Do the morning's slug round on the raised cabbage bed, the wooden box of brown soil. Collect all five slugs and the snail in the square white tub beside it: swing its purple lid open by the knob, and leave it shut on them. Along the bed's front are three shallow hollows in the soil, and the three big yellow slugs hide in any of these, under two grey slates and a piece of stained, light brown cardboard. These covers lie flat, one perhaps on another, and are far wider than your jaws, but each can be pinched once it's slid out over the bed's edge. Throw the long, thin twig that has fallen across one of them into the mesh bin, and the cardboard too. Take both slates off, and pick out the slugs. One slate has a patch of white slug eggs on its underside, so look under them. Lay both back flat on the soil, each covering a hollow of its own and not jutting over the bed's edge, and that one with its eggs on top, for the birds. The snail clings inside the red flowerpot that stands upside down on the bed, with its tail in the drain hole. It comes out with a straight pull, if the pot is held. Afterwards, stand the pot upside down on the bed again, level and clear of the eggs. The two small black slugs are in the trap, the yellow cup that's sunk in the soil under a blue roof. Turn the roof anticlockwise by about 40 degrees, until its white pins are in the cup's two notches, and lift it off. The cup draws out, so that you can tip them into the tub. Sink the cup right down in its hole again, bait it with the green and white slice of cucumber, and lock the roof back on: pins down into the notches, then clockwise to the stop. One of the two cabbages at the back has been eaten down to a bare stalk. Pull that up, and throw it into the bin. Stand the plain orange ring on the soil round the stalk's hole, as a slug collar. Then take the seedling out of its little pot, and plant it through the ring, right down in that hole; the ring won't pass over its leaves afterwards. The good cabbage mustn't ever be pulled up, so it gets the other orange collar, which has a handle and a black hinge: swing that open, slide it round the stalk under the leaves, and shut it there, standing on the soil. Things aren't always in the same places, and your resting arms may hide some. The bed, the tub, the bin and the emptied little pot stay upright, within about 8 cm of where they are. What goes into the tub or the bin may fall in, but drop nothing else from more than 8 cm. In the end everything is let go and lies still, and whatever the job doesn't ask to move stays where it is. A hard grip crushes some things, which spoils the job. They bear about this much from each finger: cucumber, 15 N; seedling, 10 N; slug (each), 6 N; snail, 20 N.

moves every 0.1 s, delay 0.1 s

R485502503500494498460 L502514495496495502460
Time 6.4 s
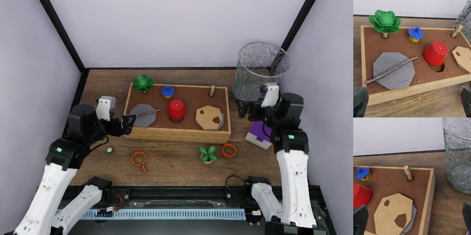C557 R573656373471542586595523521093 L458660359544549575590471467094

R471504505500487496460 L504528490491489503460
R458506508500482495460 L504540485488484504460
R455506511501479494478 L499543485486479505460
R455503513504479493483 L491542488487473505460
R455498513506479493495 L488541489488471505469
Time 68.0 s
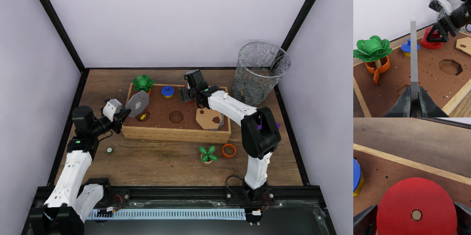C557 R520696416480570568596500529079 L458675374566526571573499432005

R501503498
R501503498
R502503498
R501502498
R501502498
R501502498
R501501499
R501501499
R501501499
hold
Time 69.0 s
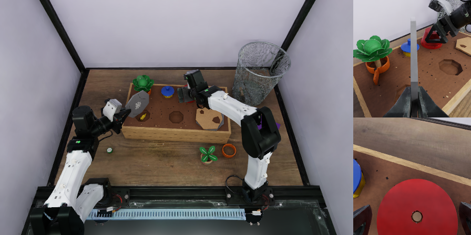C557 R520697416480570568596500529086 L458675374566526571573499432005

hold
hold
hold
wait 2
R502487492 L507497497496498494497
R505476484 L514495494491496488497
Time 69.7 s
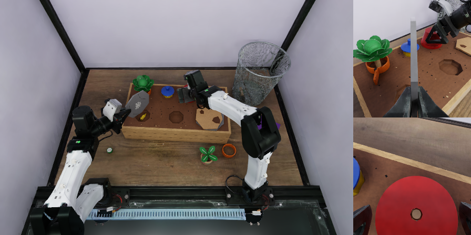C557 R521697416480571568596500529086 L459675374566526570573499432005

R510467476 L519492491487493483497
R513457470 L518491490485490481497
R520462465501500502500 L515492492483487480497
R526476463 L513495494482485479497
R530493462497500499500 L513498495480484478497
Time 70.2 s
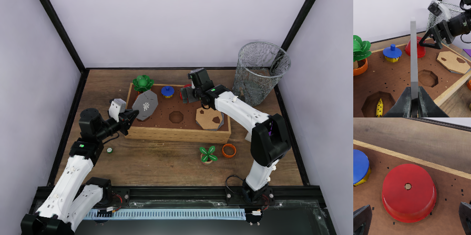C557 R525688408480571568596500529086 L469670369569522568572477434005

R533501464496500499500 L512498496480484478497
R533501466497499499500 L510498497480483478497
R534499467498499500500 L509498498480483479497
R532497466498498500500 L509496499481482479497
R530496466 L509493500481482479497
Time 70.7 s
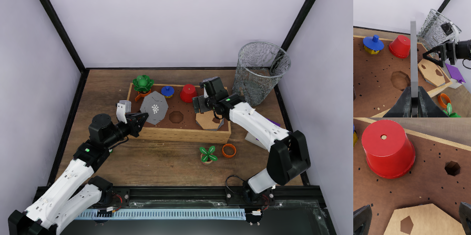C557 R538688395482574564596500528086 L479668364569521570568447449005

R530499466498498500500 L507495507482482479497
R530502465497498499500 L506499515482482479497
R529505464497498499500 L506505520482482479497
R528508463496498499500 L510508521483483478497
R525513462496498499500 L512503520485483477497
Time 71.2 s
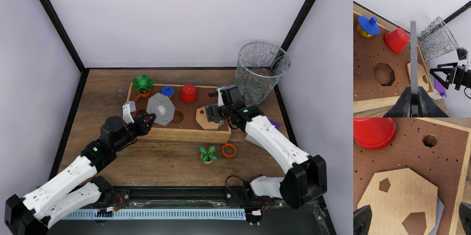C557 R551688383482575563596500527086 L486670365564525573559424474005

R524516462496498499500 L512500519486484476497
R521520462496497499500 L511498520487484476497
R520523462496497499500 L512498520487484476497
R517525464496497499500 L513497520487484475497
R514527464496498499500 L514495519487485475497
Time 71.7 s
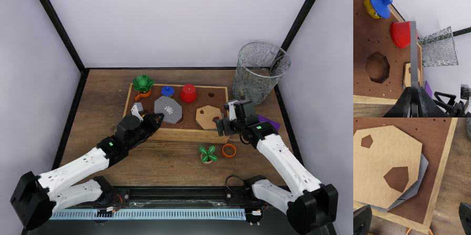C557 R561694369483578561596500527086 L493677370559529575543410501005

R512529465496498499500 L514495519487485475497
R511531466496498499500 L514496519487485475497
R511533466495498499500 L508493515492487481497
R511534467494498499500 L502491511497490487497
R507525476495498499500 L496487508501492492497
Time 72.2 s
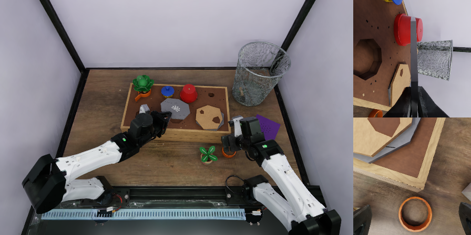C557 R566705356484580558596499528086 L500681374556531577521405522005

R505523478496499500500 L495486507502494494497
R504520480496498500500 L495488506503495496497
R505522479496499500500 L496490505503496497497
R504517483496499500500 L496491505503496498497
R502517489497499500500 L497493503502497499497
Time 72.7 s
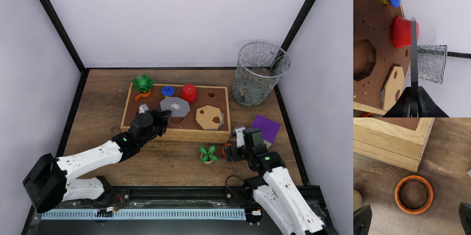C557 R569712348484581556596499528086 L499679375554527579515404523005

R500517493497499500500 L498496502
R499517496 L499498500
R498513499
R498510502
R498509504
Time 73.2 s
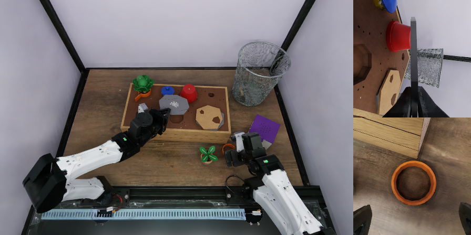C557 R570718345485584552596499528086 L499677376552526581514403522005

R498508504
R497506504
R497503504
R497501504
R498500503
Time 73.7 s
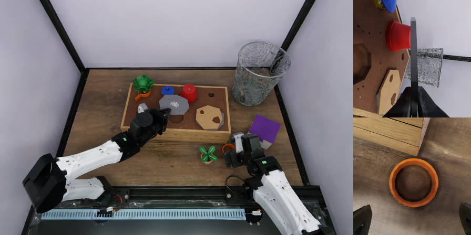C557 R570720345485584552596499528086 L499677376553526581513403522005

R498501502
R498501502 L500502500
R498501502 L500502500
R498499502 L500502500
R499499501 L500502500
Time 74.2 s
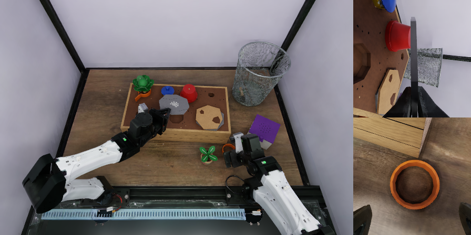C557 R570721346484583553596500529086 L499677376553525581513403522005

L500502500
L500502500
L500502499
L500502499
L500502500
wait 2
R499510505502500500500 L500513499
R498520511505501501500 L501526499
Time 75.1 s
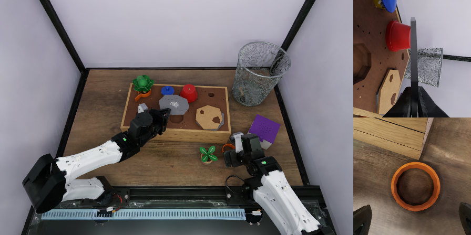C557 R570721346484583554596500529086 L499677376553526581514403522005

R496525516505501501500 L502537499
R495522521505501501500 L503546499
R495510524506501502500 L505544499
R494503524507501502500 L505536499502500498497
R495496520508501502500 L504523500503500496497
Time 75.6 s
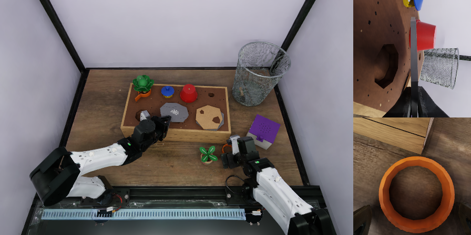C557 R569731349484583553596500529086 L499692375552530580518405525005

R496495513506501502500 L502514501504499495497
R499496508504501501500 L500507501503499496497
R499497505 L499505500502499497497
R500498503 L498504499501499498526
R500499502 L498504499500499499527
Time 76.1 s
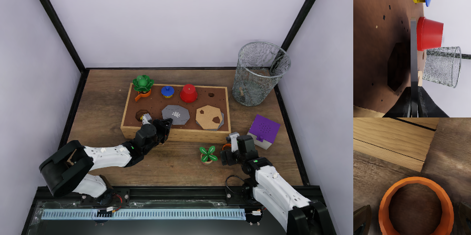C557 R568730353483580558596500529086 L500696376554526580515403522007

L497507499500499500522
L497509498
L497509498
L498507499
L498504500
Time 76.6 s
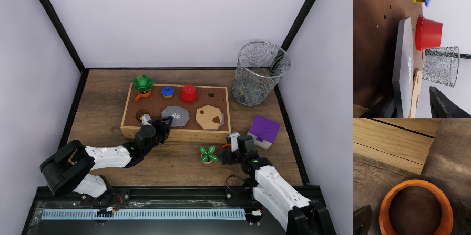C557 R568730353482579559596500529086 L500696375554525580514403521030

R500500500499501500471 L498501501
R500500500499501500471
R500500500500501500481
R500499500500500500494
R500499500500500500494
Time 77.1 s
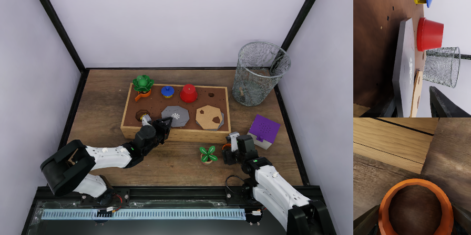C557 R568730353483579558596500528064 L500697375553525581514403521030

R500499500500500500494
R500499500500500500504 L500503500493500504500
L500505500487500509500
L501505501481500512500
L502499501479500513500
R500486499 L501502499477501514500
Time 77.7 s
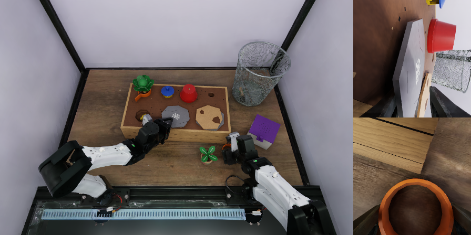C557 R568730353483579558596500528064 L500698376550537578520407531030

R500473498 L497511496474501516500
R500462494 L494514494479502513500
R499456491502500501500 L494515493485502510500
R500460483502500501500 L490516486490502507500
R501465477502500500500 L489510483493502504500
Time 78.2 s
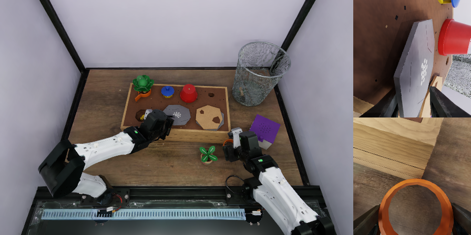C557 R567717353481576562596500529064 L501698376544557569531418548030

R501467475502501500500 L489504481495501502500
R501465477503501500500 L487501478497501500500
R501463485503503501500 L487486478
R501461492504504501500 L487474478
R498465507504504501500 L486469485498505505500
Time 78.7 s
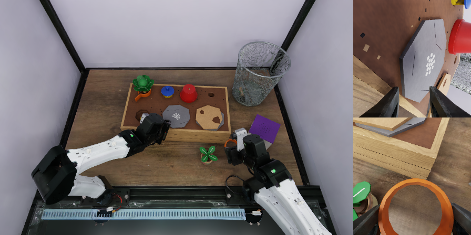C557 R565702346477570567595500531064 L497698371544559567532420550030

R495468519505504501500 L485468491499509509500
R494477532503504500500 L484477498500515515500
R491479542504503501500 L481489500501520519500
R489478548507502502500 L480500500501524522500
R487475551509500503500 L482502498501527522500
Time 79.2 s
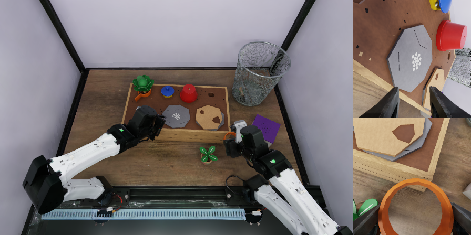C557 R563696352481572567596500527064 L491689371543563565544423546030

R484475552510498503500 L485500499502529521500
R483475553510497503500 L487499499502530521500
R484478554509497503500 L488501499502530521500
R484479554508497502500 L488501498502530521500
R485480554508497502500 L487501498502530521500
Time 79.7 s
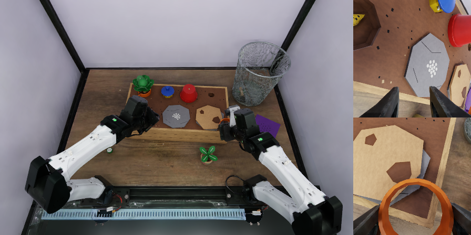C557 R559694369482571568597500525064 L484690374542572556571436529030

R485480554507497501500 L486500499502530520500
R487482553506497501500 L485500499501530520500
R487482553505497501500 L485500499501530520500
R488486552504497501500 L485500498501530520500
R489489551502497500500 L485500498501530519500
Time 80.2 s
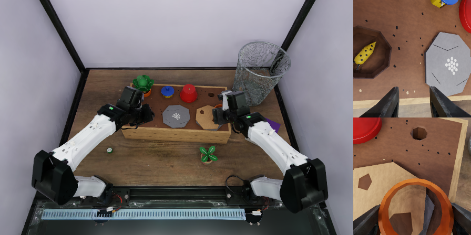C557 R555694387482573566597500526064 L477691377538580546589455505030

R490491550501497500500 L484500498501529519500
R491492550500497499500 L483500498501529519500
R492495548498497499500 L483499498501529519500
R493498544496497498500 L484499498501528518500
R496500529497497498500 L487498497500522514500
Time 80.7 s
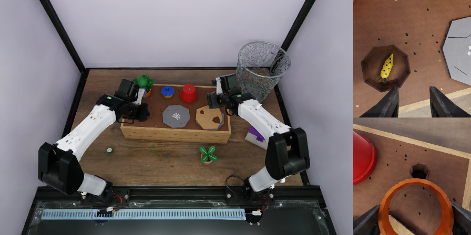C557 R550693405482575564597501526064 L471692380531587539594476476030

R498502523496497498500 L488499497500519513500
R499502519496498498500 L488499497499517512500
R498499523496498498500 L488499499500516511500
R499501521497498498500 L489499499499514510500
R502502512497498499500 L491502499499512508500
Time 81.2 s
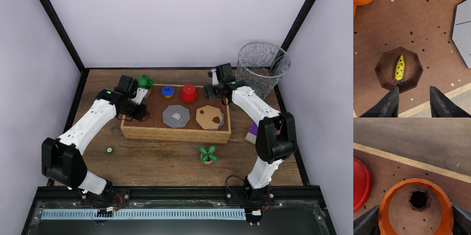C557 R548694415483578560596500526064 L468693381526590534590490458030

R504500505 L493503500499510507500
R504498502 L494504501499509506500
R503496503 L495504501499508505500
R502495504 L495504502499507505500
R502495504 L496504502500507504500
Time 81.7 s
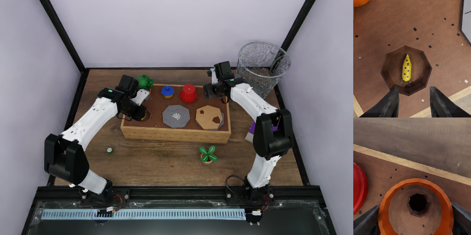C557 R548696416484580557596500526064 L466696382523592532586497449030

R501496504 L496503502500506503500
R500498502 L497500502500504502500
L497500500499503501500
L498500499
L498499499
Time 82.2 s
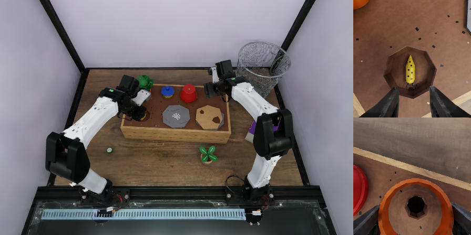C557 R548694417483580558596500528064 L465697383521592532584500446030

L498499499
L499498499
L500498498
L501497498
L501498498
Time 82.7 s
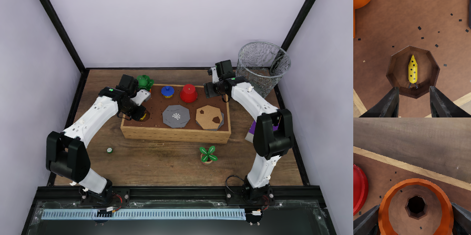C557 R548695417483580558596500528064 L465697383520593532583500445030

L501499498
L501500498
hold
hold
hold
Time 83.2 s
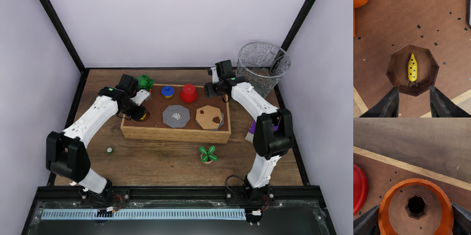C557 R548695417483580558596500528064 L464697383520593531583500445030

hold
R502508501
R503517501
R502521501
R502525500
R502523500
R501518501
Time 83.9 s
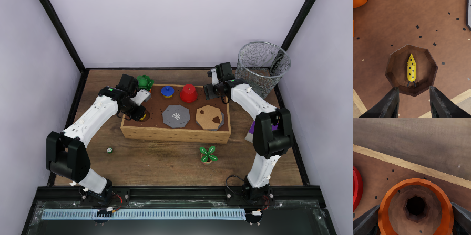C557 R549699417483580557596500528064 L465697383521593531583500444030

R501512501
R501509500
R501509499
R501509498
R502509498
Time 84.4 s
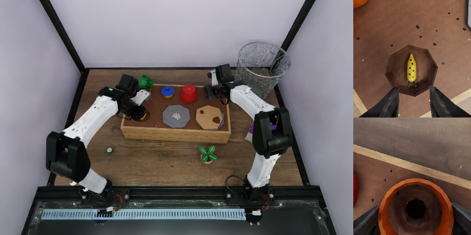C557 R549700418483580558596500528064 L465697383521593531583500444030

R502509498
R501508498499500499519
R500504499500500499519
R500501500500499500515
hold
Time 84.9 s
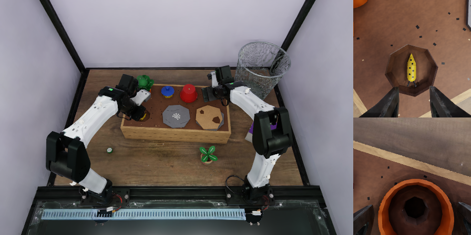C557 R549702418483580558596500528081 L465697383521593531583500444030

hold
hold
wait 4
R500486499
R500472498
R499462490500501500500
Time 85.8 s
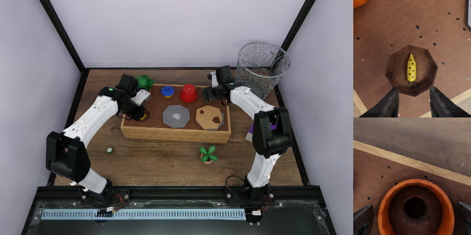C557 R549702417483580557596500529082 L465697383521593531583500444030

R497454483
R495458468502503500500
R494458459503504501500
R492465453504504501500
R494477449502505501500
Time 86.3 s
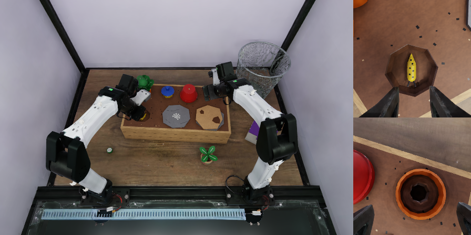C557 R548691411483580558596500529082 L465697383521593531583500444030

R498490450501507500460
R499496451500508500460
R499499451501508500462
R500498453502508501487
R501498453502508501492
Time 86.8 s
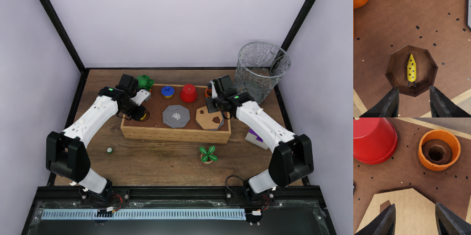C557 R545690391484580558596500527034 L465697383521593531583500444030

R502498455503508501500
R502499455502509501500
R503501454502509501500
R503502454502509501500
R505503454502510500500
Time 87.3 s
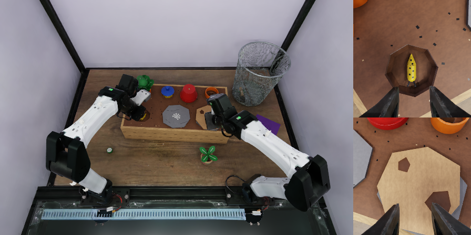C557 R543691373484578560597500525031 L465697383521593531583500444030

R506503455502510500500
R507504456501511500500
R509505456501511499500
R510505455501512499500
R511506455502512499500
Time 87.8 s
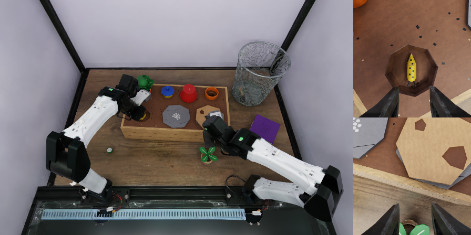C557 R540693355484578561597502524031 L465697383521593531583500444030

R513506458502512499500
R516504473503513499500
R517502479503513498500
R517501482504512498500
R514501481504510498500
